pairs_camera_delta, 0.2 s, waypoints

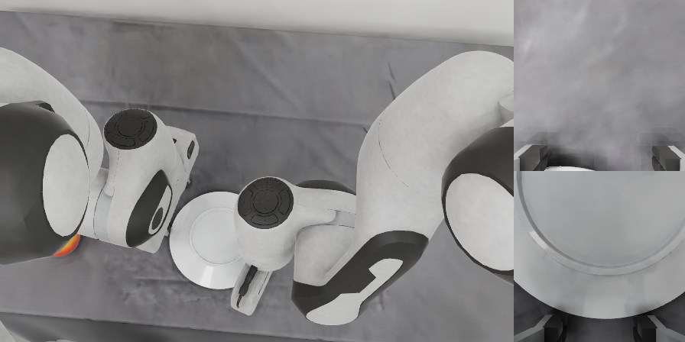R 19 155 958, 3 41 91, 43 -83 36, 49. L -146 60 993, 7 41 91, 32 -87 37, 78. Camera 951, 0 -40 -92

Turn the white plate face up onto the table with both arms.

R: position x=-19 y=-2 z=+4 rotation rx=-0.5 ry=-0.7 rz=-0.3 grip=-1 | L: position x=+33 y=+3 z=-13 rotation rx=-2.7 ry=+10.4 rz=-3.9
